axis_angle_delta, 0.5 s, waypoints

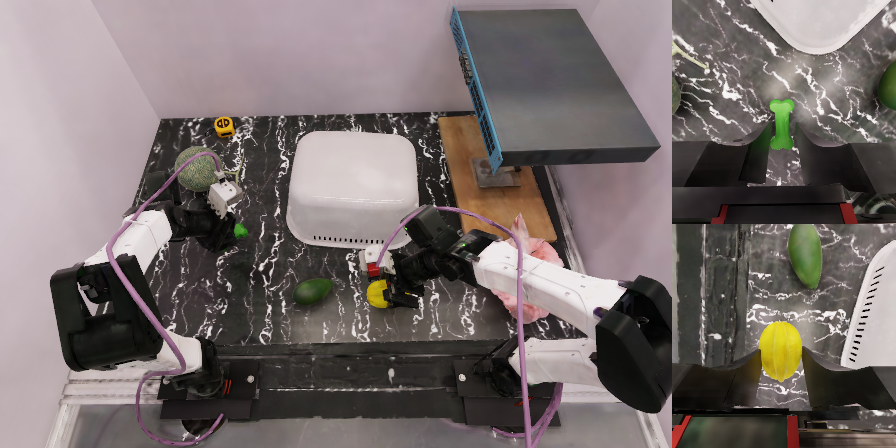R 163 -69 81, -8 68 -73, 99 11 -1, 58. L 315 292 74, 44 -52 -73, -75 -66 2, 37. Camera -116 24 852, 50 2 -86, 0 -100 -2

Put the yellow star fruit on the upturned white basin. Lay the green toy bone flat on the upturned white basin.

right position: 0.1 0.0 1.4; rotation: 0.69 0.71 0.13 0.3; gripper: 5.1
left position: -0.3 0.1 1.0; rotation: -0.16 0.84 -0.51 0.5; gripper: 3.0
